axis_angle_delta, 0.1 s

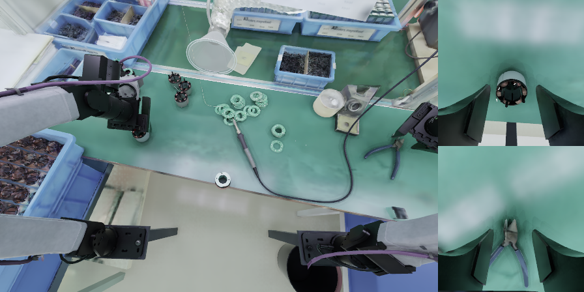R 312 -573 29, 35 -31 -88, -65 -76 1, 57. L 330 276 48, 41 -3 -91, -10 -100 -1, 66. Camera 52 1 556, 39 3 -92, 3 -100 -2

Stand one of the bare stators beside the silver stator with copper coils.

right position: -0.2 0.3 5.2; rotation: -0.14 -0.23 0.96 4.1; gripper: 6.1
left position: -0.3 0.0 4.5; rotation: -0.15 -0.87 -0.48 0.5; gripper: 6.6
